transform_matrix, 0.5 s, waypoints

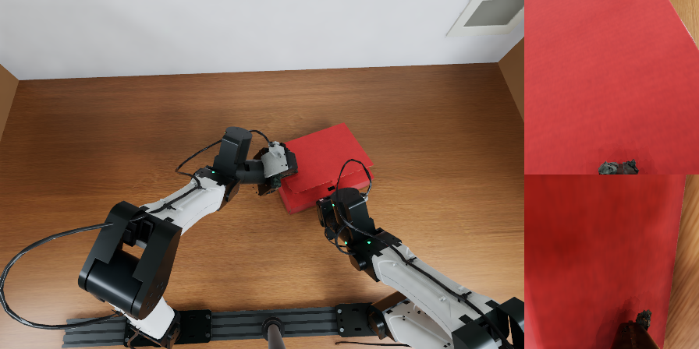R 277 -139 43, 62 22 -76, -72 -24 -66, 0. L 344 -63 111, 14 -89 -43, -99 -13 -5, 0. Camera 68 20 797, 37 -1 -93, -4 -100 -1
right matrix: 0.320 -0.717 0.619 0.277 -0.947 -0.236 0.216 -0.139 -0.009 -0.655 -0.755 0.043; gripper: 0.000
left matrix: 0.013 -0.990 0.138 0.344 -0.437 -0.130 -0.890 -0.063 0.899 -0.049 -0.435 0.111; gripper: 0.000

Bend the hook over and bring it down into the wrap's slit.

right matrix: 0.304 -0.703 0.643 0.285 -0.953 -0.227 0.202 -0.140 0.004 -0.674 -0.739 0.050
left matrix: 0.067 -0.991 0.114 0.331 -0.461 -0.132 -0.878 -0.063 0.885 0.006 -0.466 0.090
